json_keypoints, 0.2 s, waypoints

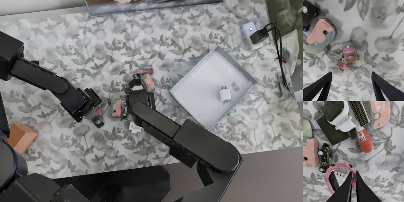R 351 92 71, 1 -1 -100, 75 -66 2, 6. L 213 242 90, -1 0 -100, -99 12 1, 70. Camera 277 -22 947, 13 11 -99, 65 -76 0
{"right": {"points": [349.7, 93.0, 191.2, 341.3, 100.3, 71.0, 360.9, 83.1, 71.5]}, "left": {"points": [214.2, 241.7, 209.8, 169.0, 247.2, 90.1, 257.9, 236.6, 89.5]}}

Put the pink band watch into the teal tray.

{"right": {"points": [349.7, 89.9, 198.9, 342.9, 96.3, 78.9, 357.9, 83.0, 79.0]}, "left": {"points": [213.7, 241.4, 209.6, 168.7, 247.1, 89.7, 258.3, 236.6, 89.5]}}
